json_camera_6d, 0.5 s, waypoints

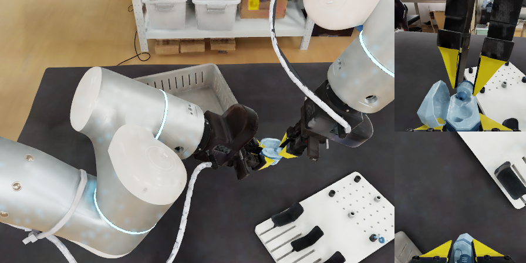R 173 35 654, -33 53 78, -18 77 -61, 15. L 137 53 670, 80 27 53, 19 74 -65, 22. Camera 681, -1 -66 -75
{"right": {"position": [0.173, 0.035, 0.654], "rotation": [0.926, 0.343, 0.158, -0.183, 0.773, -0.608], "gripper": 0.015}, "left": {"position": [0.137, 0.053, 0.670], "rotation": [0.566, -0.623, -0.540, 0.188, 0.736, -0.651], "gripper": 0.022}}

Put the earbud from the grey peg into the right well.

{"right": {"position": [0.173, 0.037, 0.651], "rotation": [0.926, 0.342, 0.158, -0.182, 0.773, -0.608], "gripper": 0.030}, "left": {"position": [0.137, 0.053, 0.671], "rotation": [0.566, -0.622, -0.541, 0.187, 0.736, -0.651], "gripper": 0.000}}
